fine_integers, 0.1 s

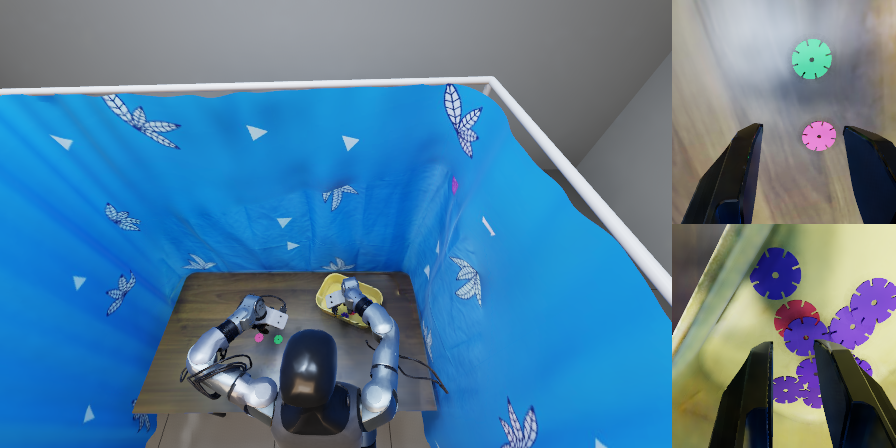R 347 -77 60, 0 -2 -100, 98 19 -1, 19. L 251 211 96, -4 -10 -99, -97 23 1, 40. Camera -82 -58 1075, 64 4 -77, 4 -100 -2
34655,-7734,5975,19893,24228,-219,1926,25109,21087,9617,18893,-23917,904,3998

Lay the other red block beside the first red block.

34853,-7608,9310,19179,25002,-152,4353,25112,21087,9612,18897,-23913,908,4000
